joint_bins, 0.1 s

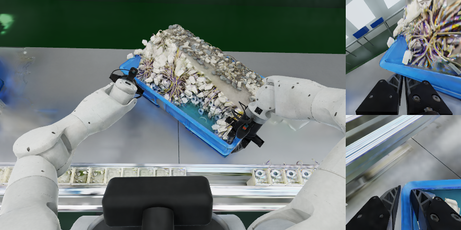R joints -156 47 115 -82 33 -41 53, 361 -254 76, -33 32 -89, 68 74 2, 17. L joints 30 -67 -12 -56 -57 27 25, 695 156 65, 82 2 -57, -26 -87 -41, 0. Camera -5 -6 850, 55 -3 -84, -1 -100 3

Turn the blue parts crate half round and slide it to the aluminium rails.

127 127 130 130 131 128 131 43 124 117 133 143 131 118 121 0
